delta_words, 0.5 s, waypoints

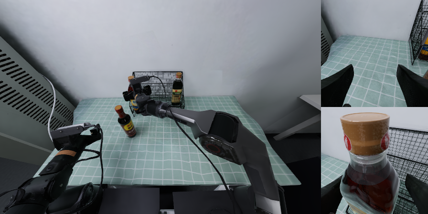R -155 320 443, -40 32 86, 91 0 42, 99. L -332 353 206, -23 34 91, 97 2 24, 69. Camera 530, -2 73 69, 100 2 0

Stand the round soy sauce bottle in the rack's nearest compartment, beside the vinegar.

R right 53 down 12 near 83 tipnear 6 ccw 32 open 1 L right 1 down 14 near 53 tipnear 3 ccw 4 open 1
